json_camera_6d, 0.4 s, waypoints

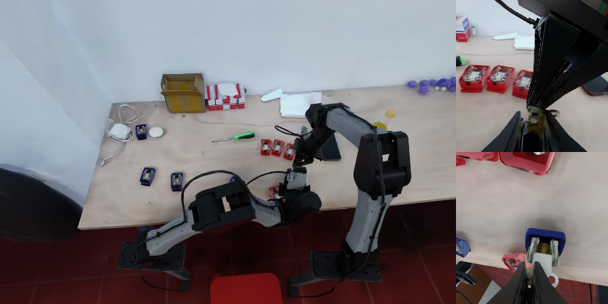R 252 45 882, -36 67 65, 92 37 13, 8. L 241 74 869, 19 -72 67, 98 7 -21, 22. Camera 849, -1 -53 -85
{"right": {"position": [0.252, 0.045, 0.882], "rotation": [0.150, -0.644, 0.750, 0.919, 0.370, 0.134], "gripper": 0.008}, "left": {"position": [0.241, 0.074, 0.869], "rotation": [-0.098, -0.695, -0.712, 0.976, 0.073, -0.206], "gripper": 0.022}}

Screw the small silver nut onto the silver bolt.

{"right": {"position": [0.252, 0.045, 0.882], "rotation": [0.150, -0.644, 0.750, 0.919, 0.370, 0.134], "gripper": 0.000}, "left": {"position": [0.242, 0.073, 0.868], "rotation": [-0.870, -0.446, -0.212, 0.449, -0.536, -0.715], "gripper": 0.022}}
